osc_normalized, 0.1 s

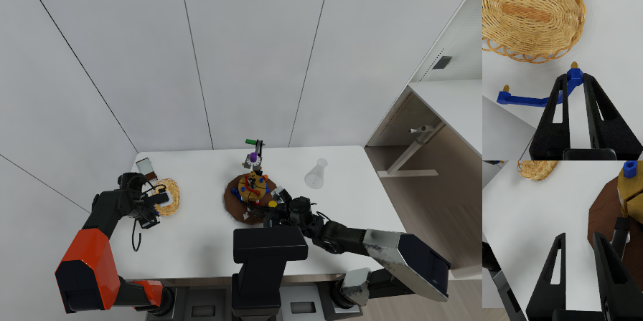R 227 -26 166, 50 78 -38, 67 -62 -41, 22. L 250 344 124, 31 -2 -95, -86 -43 -28, 13. Camera -75 21 831, 62 0 -79, -3 -100 -2

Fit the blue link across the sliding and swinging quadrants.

[-0.040, 0.023, 0.012, 0.039, 0.051, -0.027, 0.55, -0.002, -0.087, 0.019, -0.043, -0.021, 0.048, 1.00]
